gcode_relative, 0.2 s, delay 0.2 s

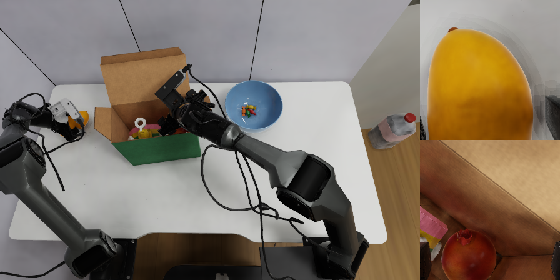R 392 116 202, 55 32 -77, 67 -73 17, 87. L 446 530 32, 34 -15 -93, -74 -65 -17, 87. Camera 1 -3 862, 41 3 -91, 0 -100 -4

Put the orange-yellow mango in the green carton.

T1 G91 G1 X-0.5 Y-0.5 Z9.4 A0.3 B0.1 C0.0 S79.9
T2 G91 G1 X-0.2 Y0.4 Z-0.2 A-0.2 B0.2 C0.1 S80.2
